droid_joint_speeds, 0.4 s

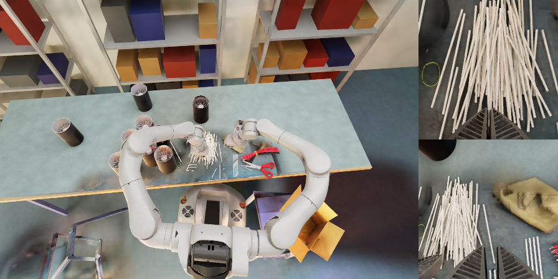R joints 22 -43 -114 -97 167 -31 -51, 554 -64 136, 21 25 -94, -1 -97 -26, 15. L joints -26 28 132 -93 -170 28 45, 518 85 42, 11 -6 -99, -4 -100 6, 2. Camera -99 10 1364, 49 3 -87, 7 -100 1

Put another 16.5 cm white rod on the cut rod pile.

[0.00, 0.00, 0.00, 0.00, 0.00, 0.00, 0.00, 0.87, 0.14, 0.01, -0.13, 0.12, 0.03, 0.04, 0.06, 1.00]
